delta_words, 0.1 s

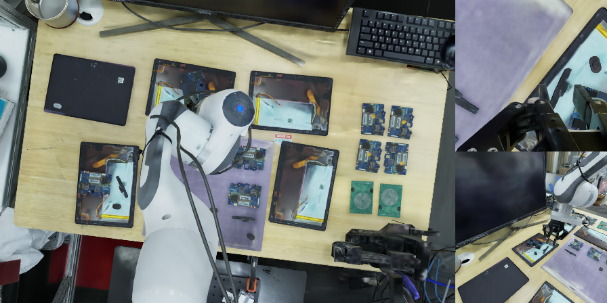R -89 1032 80, -34 94 2, -47 -18 86, 33. Camera 1103, 0 100 -1, 100 0 0

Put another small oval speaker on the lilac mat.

R left 60 down 13 away 42 tipaway 2 ccw 13 tipright 18 open 1
